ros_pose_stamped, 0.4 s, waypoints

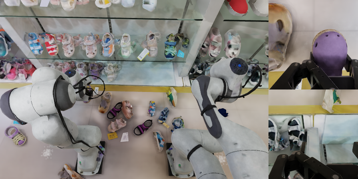R 347 -364 405, 48 0 -87, 1 100 0, 88. L 375 392 101, 10 -1 -99, 1 100 -1, 54. Camera -192 9 1108, 54 1 -84, 3 -100 0
right_pose: {position: {x: 0.3468, y: -0.3642, z: 0.4046}, orientation: {x: 0.003, y: 0.968, z: 0.001, w: 0.250}}
right_gripper: {position: 0.0884}
left_pose: {position: {x: 0.3747, y: 0.3917, z: 0.1012}, orientation: {x: 0.004, y: 0.999, z: -0.004, w: 0.052}}
left_gripper: {position: 0.0544}

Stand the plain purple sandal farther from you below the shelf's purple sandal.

left_pose: {position: {x: 0.3909, y: 0.3967, z: 0.0411}, orientation: {x: -0.001, y: 0.999, z: -0.002, w: 0.050}}
left_gripper: {position: 0.0146}
